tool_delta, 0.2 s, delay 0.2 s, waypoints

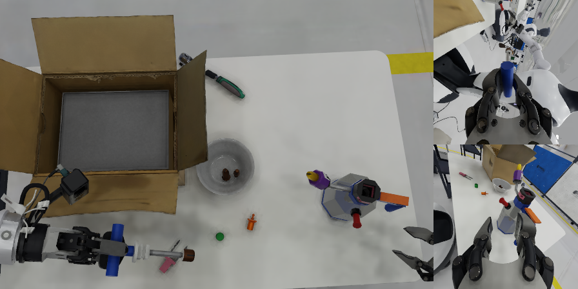R 371 812 5, -88 13 45, 39 -34 86, 44. L -154 652 -8, 96 28 -9, 29 -94 16, 19. Camera 970, 0 97 25, 100 0 0

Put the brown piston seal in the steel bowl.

R548475546509505484501 L499501500500500501481
